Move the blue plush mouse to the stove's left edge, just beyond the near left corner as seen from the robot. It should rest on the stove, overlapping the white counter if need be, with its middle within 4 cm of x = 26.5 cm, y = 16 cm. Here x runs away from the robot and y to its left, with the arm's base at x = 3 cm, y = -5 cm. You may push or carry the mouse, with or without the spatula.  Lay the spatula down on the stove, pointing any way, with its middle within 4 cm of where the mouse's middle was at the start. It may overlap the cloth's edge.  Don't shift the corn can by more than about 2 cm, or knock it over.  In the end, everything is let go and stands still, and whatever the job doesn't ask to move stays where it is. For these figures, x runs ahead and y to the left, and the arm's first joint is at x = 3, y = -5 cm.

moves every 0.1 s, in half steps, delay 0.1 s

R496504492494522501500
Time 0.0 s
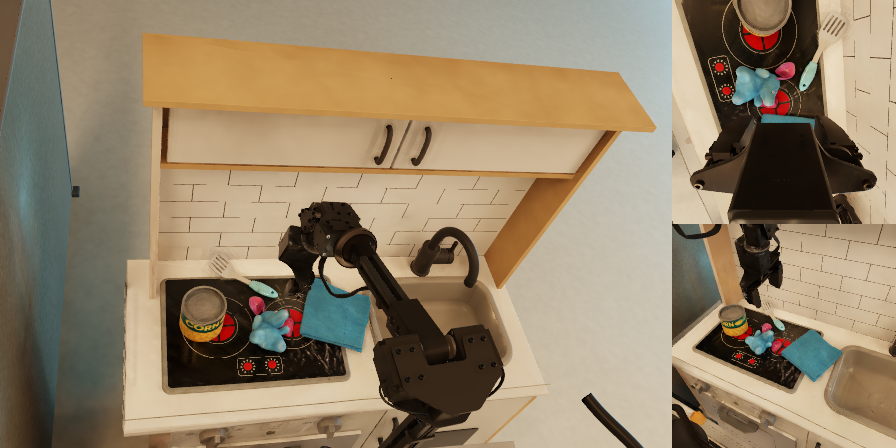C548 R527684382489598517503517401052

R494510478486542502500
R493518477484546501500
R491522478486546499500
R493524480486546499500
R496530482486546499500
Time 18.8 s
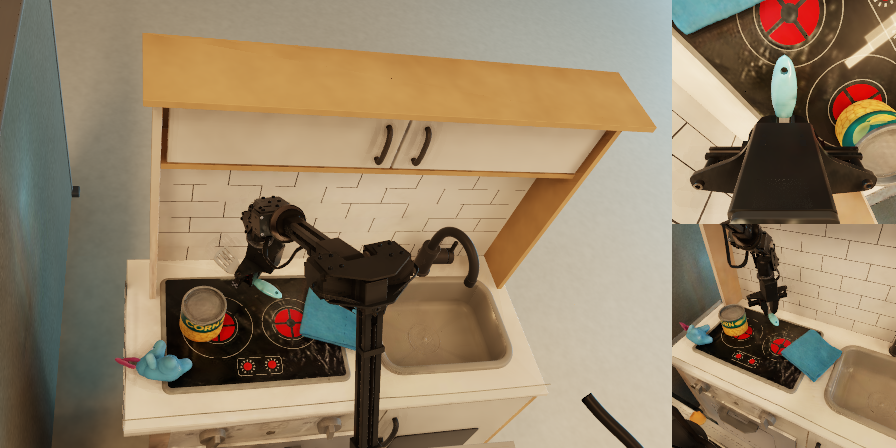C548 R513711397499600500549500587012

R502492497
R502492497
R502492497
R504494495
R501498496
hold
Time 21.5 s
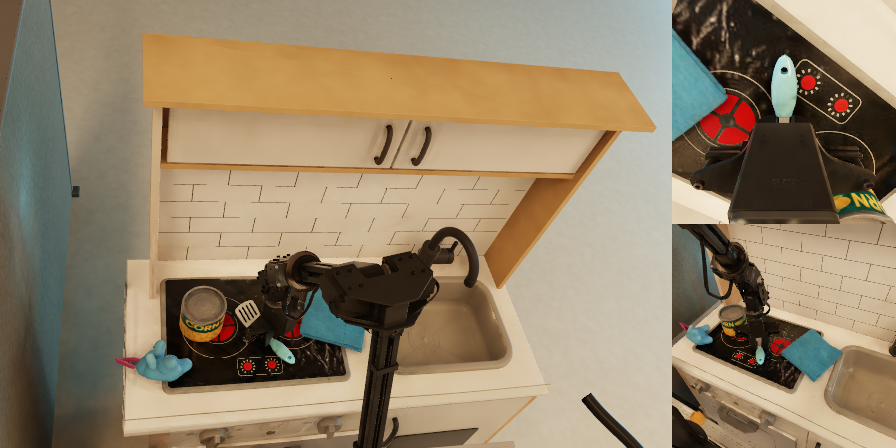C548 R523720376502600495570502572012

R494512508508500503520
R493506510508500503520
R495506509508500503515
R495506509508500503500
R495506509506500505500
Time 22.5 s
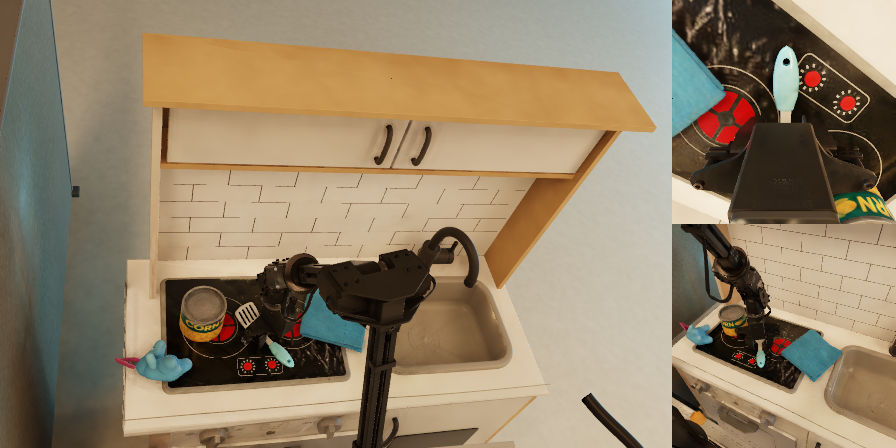C548 R522721378501600498570501572030

hold
R499472504
R498444509501502498500
R500418507501502498521
R504402501497500498521
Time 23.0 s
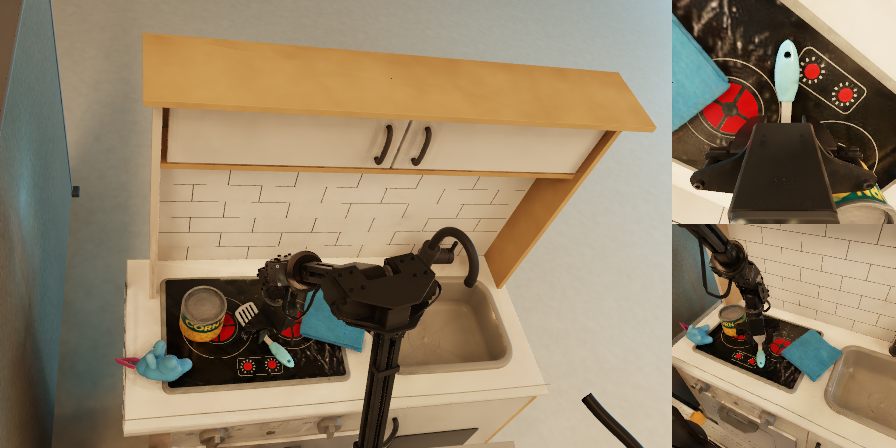C548 R522714378499600500570501572039

R503412502498500499512
R503426500
R504456498
R507480498
R509492495494504495500
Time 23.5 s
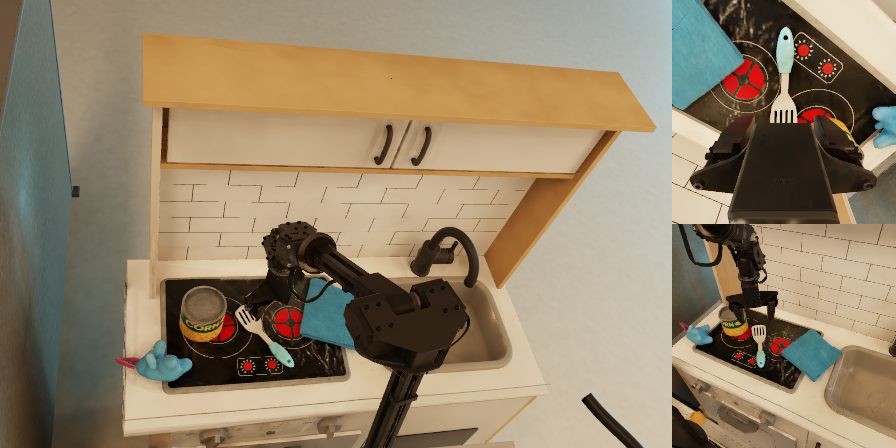C548 R520701379498600502569500572050

R508492493494504495500
R508492493494502495500
R508492493494502495500
R506492499
R504496498
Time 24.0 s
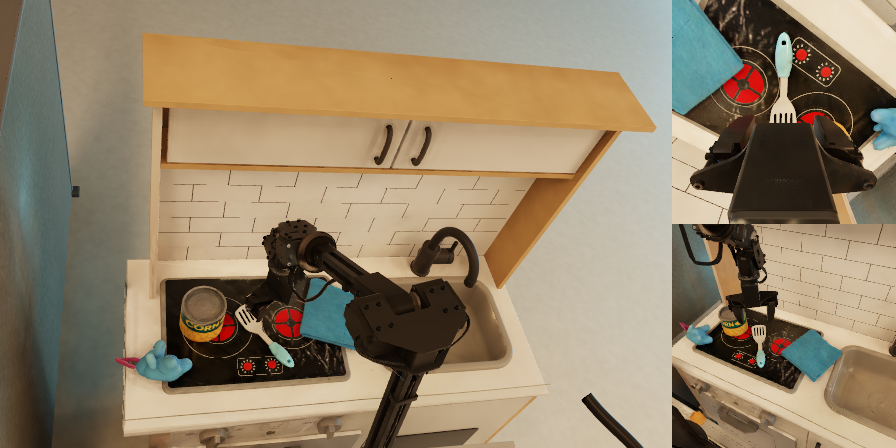C548 R521700379499600499570501571050

R503498500
hold
hold
hold
hold
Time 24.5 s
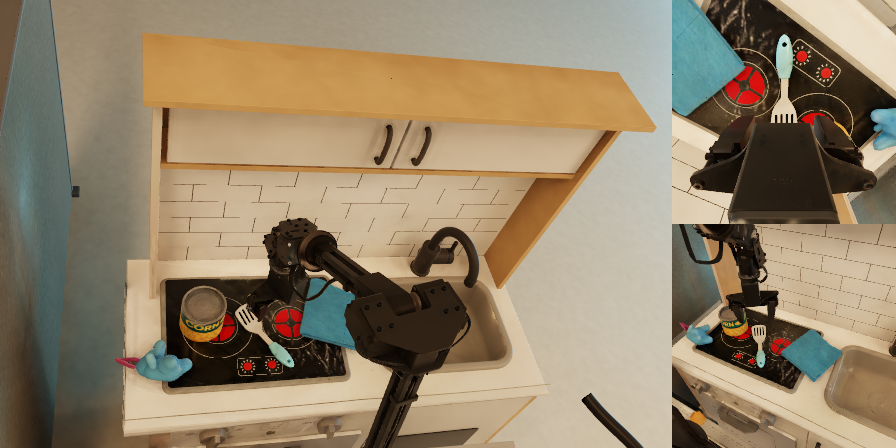C548 R521700379500600499571501571050

hold
hold
hold
hold
hold
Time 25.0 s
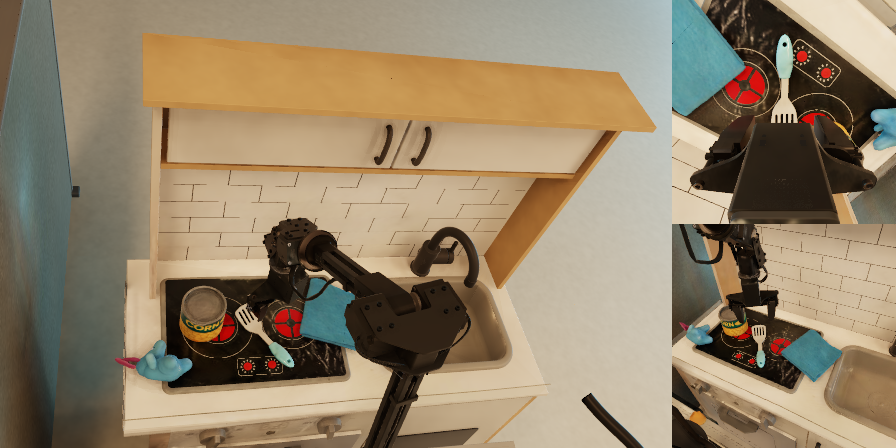C548 R521700379500600499571501571050

hold
hold
hold
hold
hold
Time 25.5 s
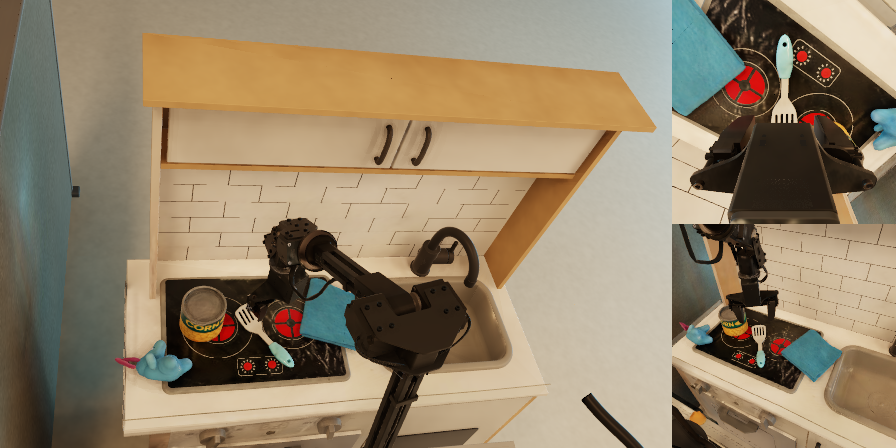C548 R521700379500600499571501571050

done
